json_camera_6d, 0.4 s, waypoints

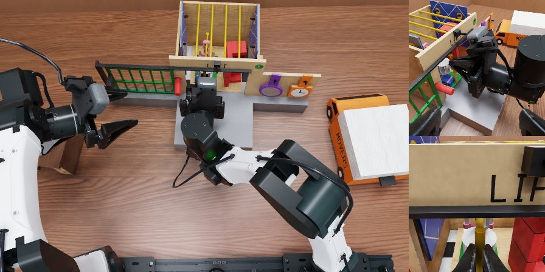R 0 -136 836, 7 -92 39, 100 6 -3, 7. L -155 -53 683, 87 -24 44, 40 86 -31, 60. Camera 893, 0 -33 -94
{"right": {"position": [0.000, -0.136, 0.836], "rotation": [-0.003, -0.389, -0.921, 0.998, 0.059, -0.028], "gripper": 0.007}, "left": {"position": [-0.155, -0.053, 0.683], "rotation": [0.305, -0.443, -0.843, 0.398, 0.864, -0.310], "gripper": 0.060}}

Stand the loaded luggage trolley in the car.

{"right": {"position": [-0.002, -0.158, 0.848], "rotation": [-0.008, -0.385, -0.923, 0.999, 0.047, -0.028], "gripper": 0.000}, "left": {"position": [-0.155, -0.053, 0.683], "rotation": [0.305, -0.444, -0.843, 0.398, 0.863, -0.311], "gripper": 0.060}}
